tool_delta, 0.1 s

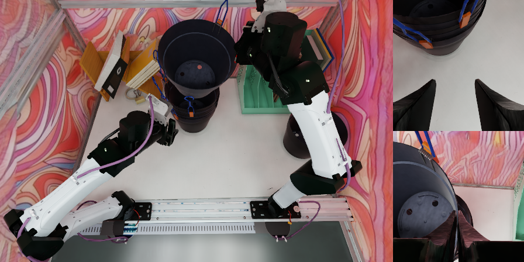R 118 353 498, -24 15 96, 96 19 21, 2. L -97 588 361, 51 40 76, 84 -3 -54, 48. Camera 849, -1 86 50, 100 1 0

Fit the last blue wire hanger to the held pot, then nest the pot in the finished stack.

R475498520493498502498 L500500500500500500501
